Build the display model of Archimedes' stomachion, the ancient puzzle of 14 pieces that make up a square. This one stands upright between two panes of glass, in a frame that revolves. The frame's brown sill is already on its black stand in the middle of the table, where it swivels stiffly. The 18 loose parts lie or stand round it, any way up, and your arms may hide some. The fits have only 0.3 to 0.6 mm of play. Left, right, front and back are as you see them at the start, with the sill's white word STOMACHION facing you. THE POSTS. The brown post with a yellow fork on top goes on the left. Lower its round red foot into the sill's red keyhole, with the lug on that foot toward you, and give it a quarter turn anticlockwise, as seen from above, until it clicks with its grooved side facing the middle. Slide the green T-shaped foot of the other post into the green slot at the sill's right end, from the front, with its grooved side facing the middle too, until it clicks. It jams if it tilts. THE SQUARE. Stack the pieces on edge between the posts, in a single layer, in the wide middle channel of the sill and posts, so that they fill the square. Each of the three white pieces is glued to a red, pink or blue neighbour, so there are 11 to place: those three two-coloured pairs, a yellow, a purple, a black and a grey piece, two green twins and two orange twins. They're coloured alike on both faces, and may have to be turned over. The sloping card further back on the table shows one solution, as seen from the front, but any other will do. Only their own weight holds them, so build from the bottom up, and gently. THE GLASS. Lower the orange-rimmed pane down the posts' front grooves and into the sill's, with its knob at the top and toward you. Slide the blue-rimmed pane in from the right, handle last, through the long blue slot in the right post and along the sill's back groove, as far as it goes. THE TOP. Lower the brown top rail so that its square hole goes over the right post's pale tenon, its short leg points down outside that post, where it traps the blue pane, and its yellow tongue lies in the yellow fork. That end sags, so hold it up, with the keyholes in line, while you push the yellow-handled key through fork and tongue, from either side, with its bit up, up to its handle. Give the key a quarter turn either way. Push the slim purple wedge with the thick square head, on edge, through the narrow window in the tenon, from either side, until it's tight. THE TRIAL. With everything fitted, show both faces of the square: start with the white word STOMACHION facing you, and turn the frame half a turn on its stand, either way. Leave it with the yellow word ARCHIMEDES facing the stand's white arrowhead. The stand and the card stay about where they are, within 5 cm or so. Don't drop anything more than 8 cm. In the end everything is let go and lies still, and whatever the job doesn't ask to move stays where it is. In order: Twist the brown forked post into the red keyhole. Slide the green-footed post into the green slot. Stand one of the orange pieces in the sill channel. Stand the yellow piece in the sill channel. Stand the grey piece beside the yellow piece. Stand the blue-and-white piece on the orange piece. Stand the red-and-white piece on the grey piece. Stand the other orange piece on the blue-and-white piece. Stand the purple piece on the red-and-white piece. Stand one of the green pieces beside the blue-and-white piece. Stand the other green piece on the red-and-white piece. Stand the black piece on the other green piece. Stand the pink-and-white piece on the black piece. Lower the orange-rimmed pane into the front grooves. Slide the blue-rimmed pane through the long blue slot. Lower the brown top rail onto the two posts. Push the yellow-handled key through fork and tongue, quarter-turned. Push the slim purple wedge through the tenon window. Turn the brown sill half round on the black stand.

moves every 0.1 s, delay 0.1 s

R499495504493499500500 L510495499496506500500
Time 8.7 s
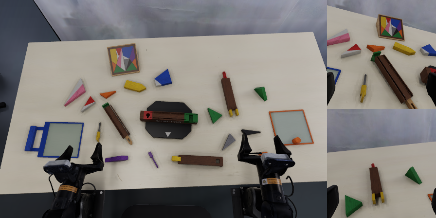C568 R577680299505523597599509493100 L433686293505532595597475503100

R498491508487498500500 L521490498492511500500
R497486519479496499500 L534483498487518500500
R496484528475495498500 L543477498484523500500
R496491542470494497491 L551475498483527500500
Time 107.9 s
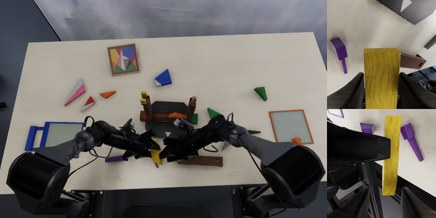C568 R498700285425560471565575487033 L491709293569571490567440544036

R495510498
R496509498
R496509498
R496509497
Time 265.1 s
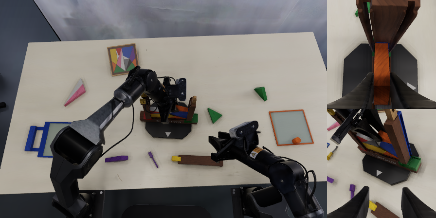C568 R538673296445564554583536542033 L511693328547588497494500400015

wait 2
L500501501
L500501502
L500500502500499500520
L501500501500500500520
L500500501500500500515
hold
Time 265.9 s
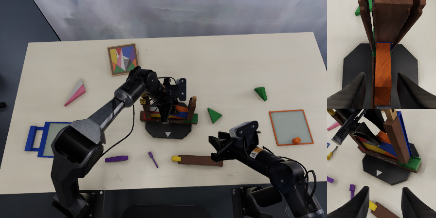C568 R538673296445564554583536542033 L511694328547588497494499400033

L500496501
L501496500
L501497500
L500489500
L499481501
L495475502501497500500
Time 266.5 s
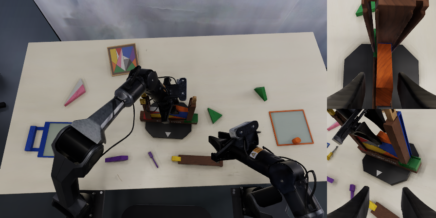C568 R538673296445564554583536542033 L511693329548588498494500400033

L491472503502494500500
R489497506500494497500 L484465507503491499500
R479494511500487494500 L480460511504489499500
R464495518500479490500 L472451514506485498500
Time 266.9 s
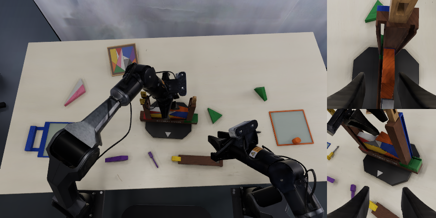C568 R536672297444564553582535544033 L510685331549587503500504400033

R455498523502475487500 L467445514507481497500
R445506522503472486500 L456445511507476497500
R440511521503472486500 L447449508505472497500
R437518516504472486500 L436461500502468498500
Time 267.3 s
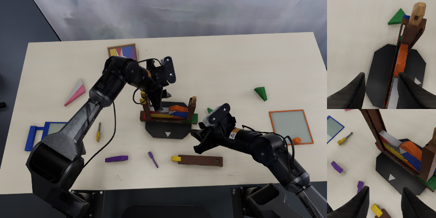C568 R521671303440571537570526566033 L500667335550584520520511403033

R436523512504473487500 L430473495500466499500
R436527505505474488500 L427486488499465499500
R437530501505475489500 L426493485499464498500
R439534496505476490505 L428501480499464498500
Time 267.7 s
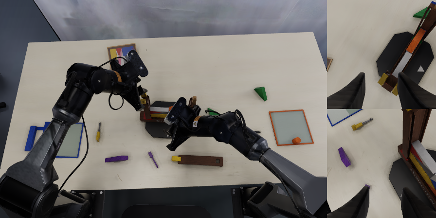C568 R499678305441578520550516585033 L479657331541583538554512416033

R441537492505476491505 L429506477499464498500
R444540487505477491500 L432513473499464498500
R446541483505477492500 L433517470499464497500
R450542479505478493500 L437522467500465497500
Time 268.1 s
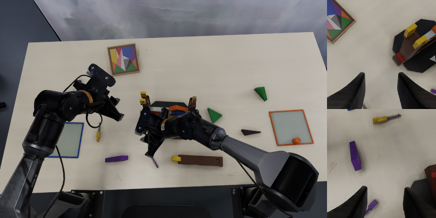C568 R480690301445583508527508596038 L458658322526583549582509443033

R453543477505479493500 L440524465500466497500
R460540476505482494500 L448525468501469497500
R465537477504484495500 L455524470502471497500
R473531481504487496500 L464521476502477498500
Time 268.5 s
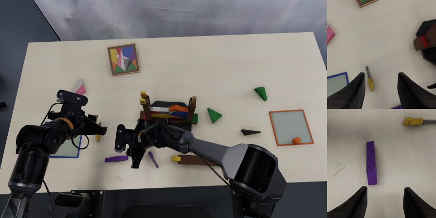C568 R465703293450587500505503600038 L441665310510583555597505475033

R479527484504489496500 L471518480502480498500
R488517491503493498500 L481512489501488499500
R494510496502496499500 L489506495501493500500
R498505500 L494503499501497501500
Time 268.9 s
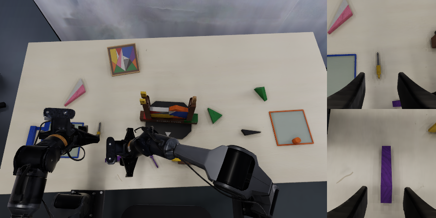C568 R460710288453588497495501600038 L433670303501582557600503494033

R498503500 L495502500
R499504500 L496502500
R499504500 L496502500
R499503500 L497501500
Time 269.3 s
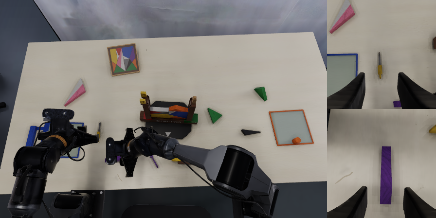C568 R459710288453588497494500600038 L433671303500582558600503495033

R499502499 L498501500
hold
hold
hold
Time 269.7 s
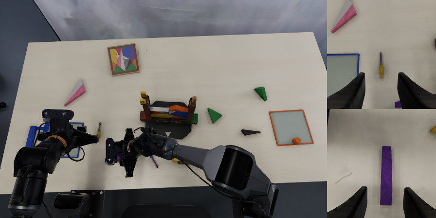C568 R459711287453588497493500600038 L432671303499582558600504496033

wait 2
R496508500
R491515499
R489520499
R489519500
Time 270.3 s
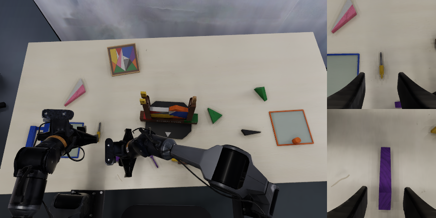C568 R458714288453588497494500600038 L432671303499582558600504496033

R490516500
R491512500
R494507500
R495505499
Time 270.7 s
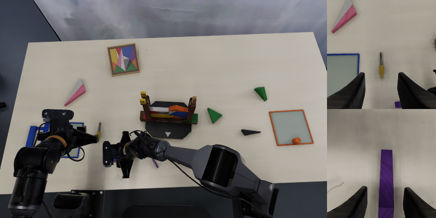C568 R455720288454589497493499600038 L432671303499582558600504496033

R495505499
R495506499
R495507499
R495507499
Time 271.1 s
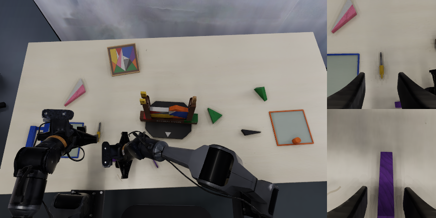C568 R453722288454589497493499600038 L432671303499582558600504496033

R496504499
R497501499
R498499499499500500462
R499499499499500501462
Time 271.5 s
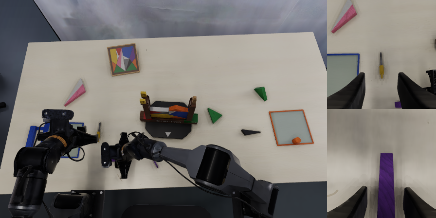C568 R452723288454589497493499600031 L432671303499582558600504496033

R500499499499501500476
R501500498499501500485
R501500499499501500485
R501500499500500500485
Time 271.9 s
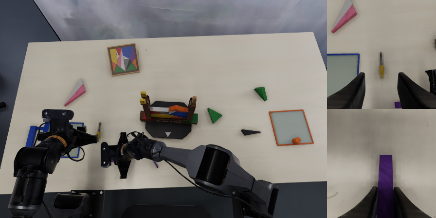C568 R452723287453588497493499600015 L432671303499582558600504496033

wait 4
R501492499
R501484499
R507478502
R512474506500500499490
R523472511
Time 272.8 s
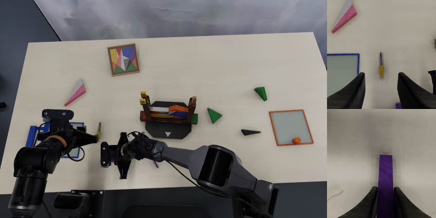C568 R453720287453588497493500600015 L432671303499582558600504496033

R531472516500502498490
R538473517500502497490
R539474515500501497490
R539476513501500498490
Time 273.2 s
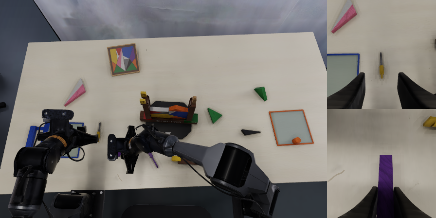C568 R462711291454589497497501600015 L432671303499582558600504496033

R540477512501500498490
R541477511
R542477510500501498490
R530483507
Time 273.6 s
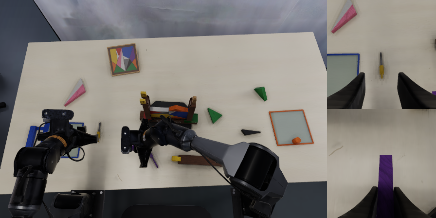C568 R474704295456590498499501600015 L432671303499582558600504496033

R536477510500501499490
R546471514500502500490
R551461523501503501490
R549456529501503502490
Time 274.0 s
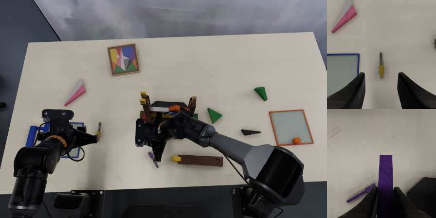C568 R487696300456590500502501600015 L432671303499582558600504496033

R538465534501503502490
R529474536
R521481535501501501490
R513492534
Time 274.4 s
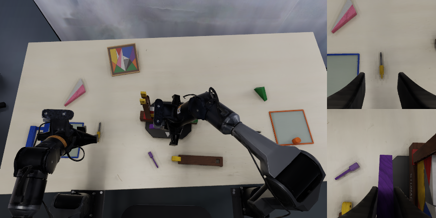C568 R499686311454589503507500600015 L432671303499582558600504496033

R508503532
R505508528
R503507521
R502504517
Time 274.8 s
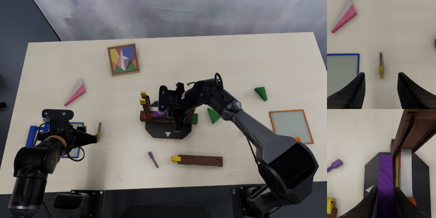C568 R501686321454589504507500600015 L432671303499582558600504496033

R502502515
R502502514
R502502513
R502502511
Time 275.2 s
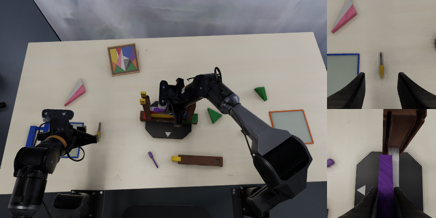C568 R501687326454589504507500600015 L432671303499582558600504496033

R502501508
R499501505
R496502503
R494503502
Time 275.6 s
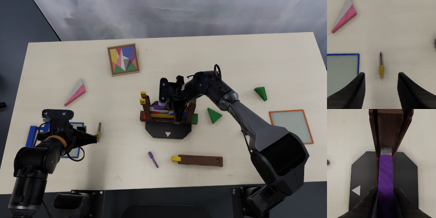C568 R501688328454589504507499600015 L432671303499582558600504496033

R495502501
R497501501
R498499501
R498499501
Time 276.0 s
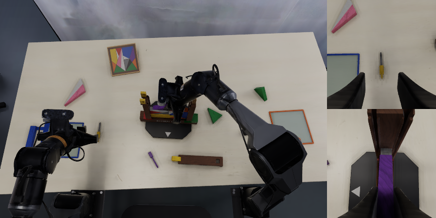C568 R500689328454589503507500600015 L432671303499582558600504496033

R498499501
R498499501
hold
hold
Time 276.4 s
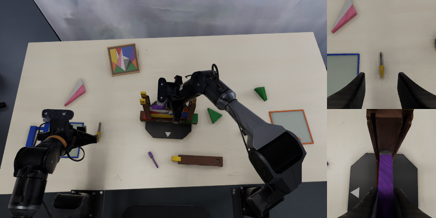C568 R500689329454589504506499600015 L432671303499582558600504496033

hold
hold
hold
hold
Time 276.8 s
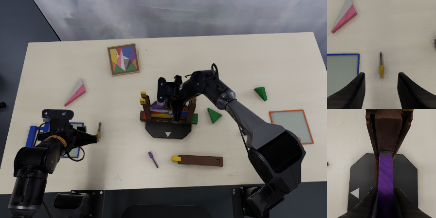C568 R500689329454589503506500600015 L432671303499582558600504496033

hold
R497501500
R495502499
R494504500
R494505501
R496504501
R498505502
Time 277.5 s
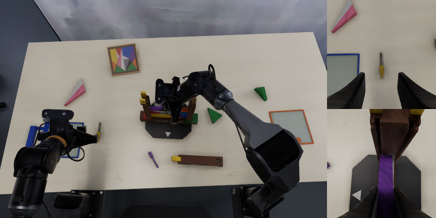C568 R498690328454589501505501600015 L432671303499582558600504496033

R499506503
R500506504
R500506502
R500504502
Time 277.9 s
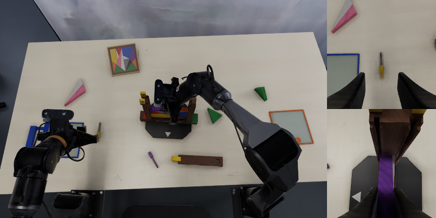C568 R498691328454589502505501600015 L432671303499582558600504496033

R500504502
R500503502
R500503502
R500502501
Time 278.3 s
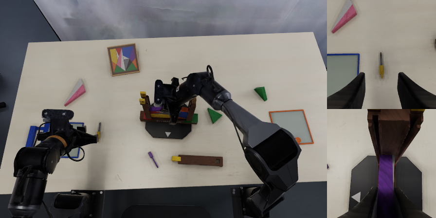C568 R498691328454589502506501600016 L432671303499582558600504496033

R500501501
hold
hold
hold
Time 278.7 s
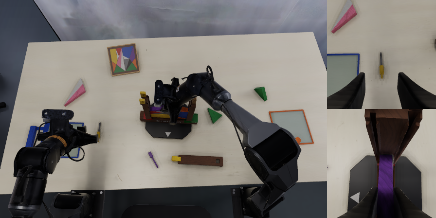C568 R498692328454589503506500600016 L432671303499582558600504496033

hold
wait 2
R501500499500499500520
R501500499500500500520
R501500499500500500515
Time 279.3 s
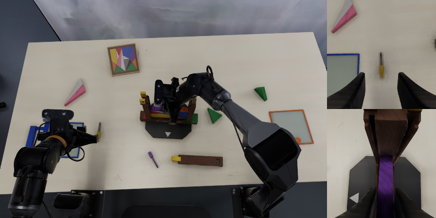C568 R497692328454589503506500600025 L432671303499582558600504496033

hold
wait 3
R500493500
R500487500
R500484499
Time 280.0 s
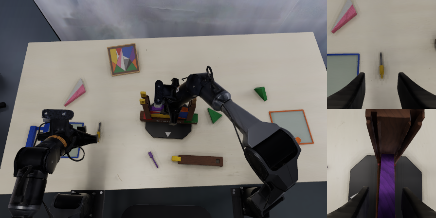C568 R497692328454589502506500600033 L432671303499582558600504496033

R500481499
R500482496
R501484494
R500485488
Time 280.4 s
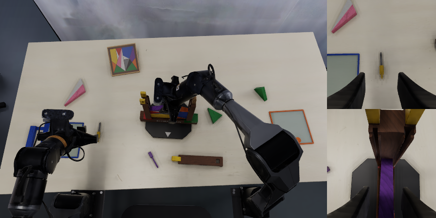C568 R497688328453588503507501600033 L432671303499582558600504496033

R499485482
R506479477501504499500
R514475474501507499500
R529464483503515499511
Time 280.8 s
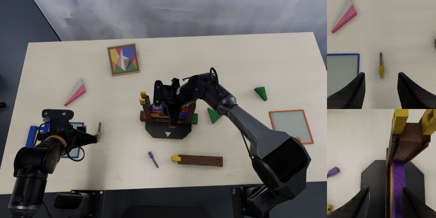C568 R497683322453588504508500600033 L432671303499582558600504496033

R540456493504520499511
R547455500505524500513
R549458502504524500508
R549465503504525500511
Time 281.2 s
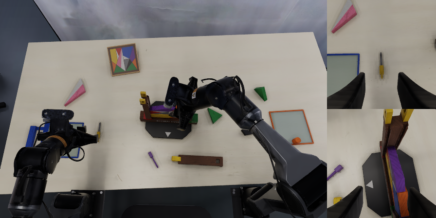C568 R508669320454587518529495596049 L432671303499582558600504496033

R549470503503525500508
R550481505502527500511
R551489507501529500508
R551510513498531499510
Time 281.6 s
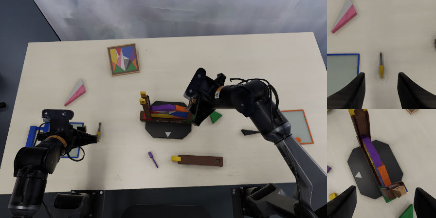C568 R523659321460585533554493584063 L432671303499582558600504496033

R551526518496533499506
R545545522494531498500
R539555522493528497500
R532564519492523497500
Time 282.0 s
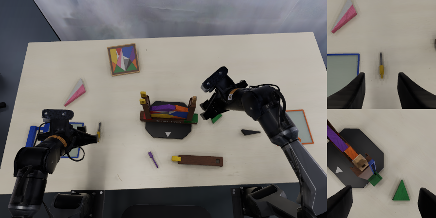C568 R538668326473588539579497561070 L432671303499582558600504496033

R529569515490520497500
R527570508490517497500
R527569503490516496500
R526562498491514496500
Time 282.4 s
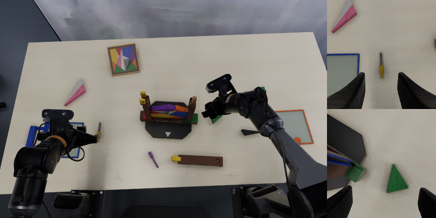C568 R546691329484593533591500542070 L432671303499582558600504496033

R524556496492513497500
R520544495494510497500
R517536494496509498500
R512522497498505498500
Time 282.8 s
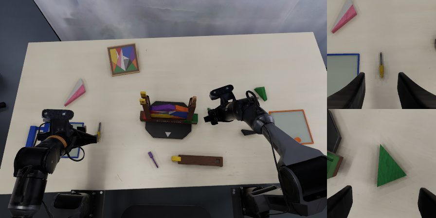C568 R553708327491596525596501530070 L432671303499582558600504496033

R507511500499503498500
R504504502
R504502502
R503502502
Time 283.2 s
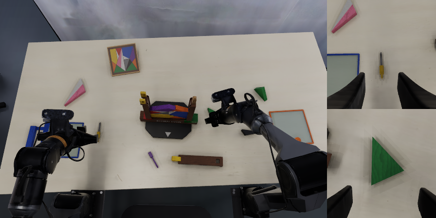C568 R554712326493597524597501526070 L432671303499582558600504496033

R502502502
R502502502
R501500502
R500499502
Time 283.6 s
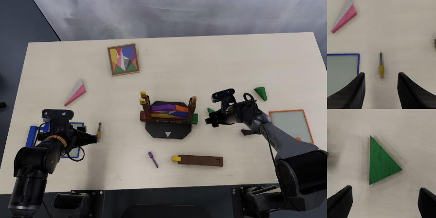C568 R555713326494597523597500526070 L432671303499582558600504496033

R500499502
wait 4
R500508502
R499517505
R498522506
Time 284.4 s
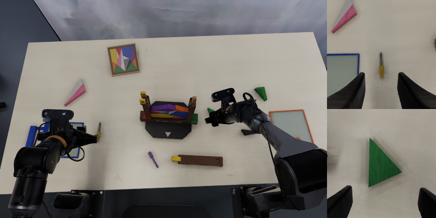C568 R555714327494597524597499526070 L432671303499582558600504496033

R498522504
R499519502
R499516500
R499511498
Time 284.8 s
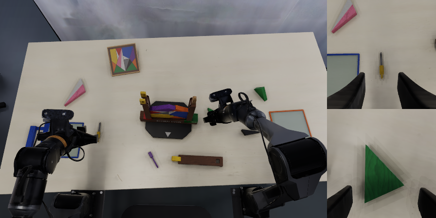C568 R555720330494597525597499526070 L432671303499582558600504496033

R499510498
R499510497
R499511497
R499511497
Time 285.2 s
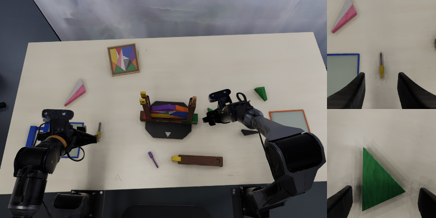C568 R554723331494597525597499526070 L432671303499582558600504496033

R499511497
R499508496
R499505495
R499503495499499501460
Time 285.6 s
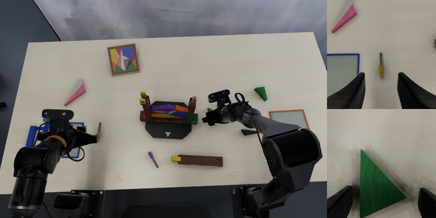C568 R554725331494597525597499526070 L432671303499582558600504496033

R499503495499499500460
R499503495499500500460
R499502495499500500460
R500502495499500500460
